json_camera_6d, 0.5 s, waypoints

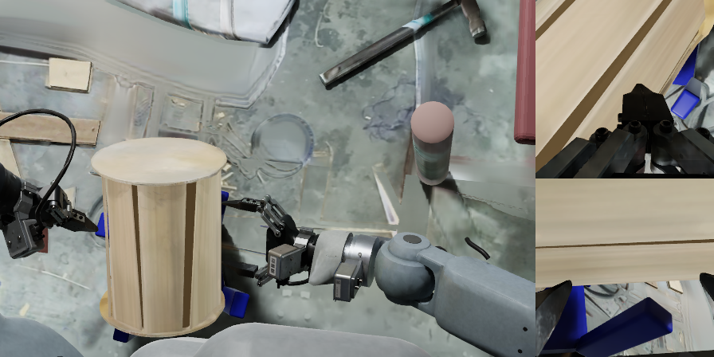R -72 85 1252, -94 -17 31, 4 -93 -38, 101. L -254 72 1161, 61 34 72, -79 38 48, 0. Camera 1441, 0 -19 -98
{"right": {"position": [-0.072, 0.085, 1.252], "rotation": [-0.350, 0.341, -0.872, 0.038, -0.925, -0.377], "gripper": 0.101}, "left": {"position": [-0.254, 0.072, 1.161], "rotation": [0.109, 0.857, -0.503, -0.789, 0.382, 0.481], "gripper": 0.000}}

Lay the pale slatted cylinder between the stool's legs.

{"right": {"position": [-0.077, 0.088, 1.211], "rotation": [-0.357, 0.222, -0.907, -0.021, -0.973, -0.230], "gripper": 0.100}, "left": {"position": [-0.243, 0.068, 1.150], "rotation": [0.163, 0.819, -0.550, -0.736, 0.472, 0.486], "gripper": 0.000}}
